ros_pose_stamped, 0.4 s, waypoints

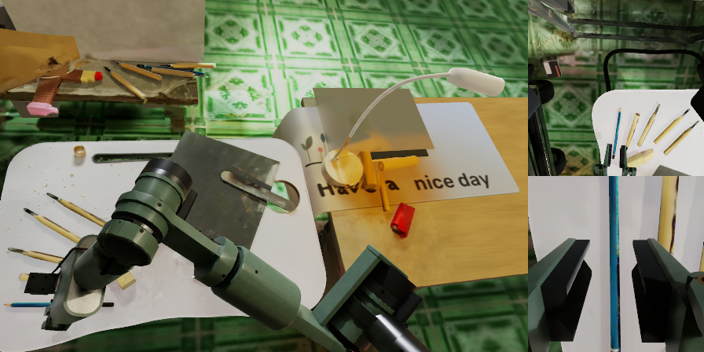R 403 121 56, 7 46 -88, 99 -15 0, 23. L 406 422 327, 1 -1 -100, 100 -1 1, 75. Camera 251 -90 703, 47 -22 -86, -16 -97 16
right_pose: {position: {x: 0.4030, y: 0.1205, z: 0.0556}, orientation: {x: -0.735, y: -0.634, z: -0.183, w: 0.158}}
right_gripper: {position: 0.0228}
left_pose: {position: {x: 0.4059, y: 0.4223, z: 0.3266}, orientation: {x: 0.711, y: 0.703, z: -0.001, w: 0.008}}
left_gripper: {position: 0.0754}

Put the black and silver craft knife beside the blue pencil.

right_pose: {position: {x: 0.4032, y: -0.0224, z: 0.0745}, orientation: {x: -0.762, y: -0.601, z: -0.192, w: 0.149}}
right_gripper: {position: 0.0243}
